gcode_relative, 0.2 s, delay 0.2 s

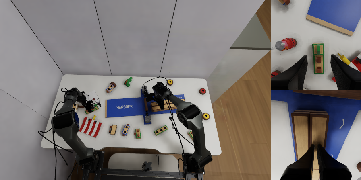R 384 -121 61, 2 -16 -99, 99 17 -1, 6. L 350 358 84, 12 -23 -97, -88 -47 0, 45. Camera -82 42 1089, 48 1 -88, 2 -100 0

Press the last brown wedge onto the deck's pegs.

T1 G91 G1 X10.6 Y3.3 Z15.4 A0.2 B-2.7 C-0.4 S5.0
T2 G91 G1 X0.0 Y0.0 Z0.0 A0.0 B0.0 C0.0 S46.5
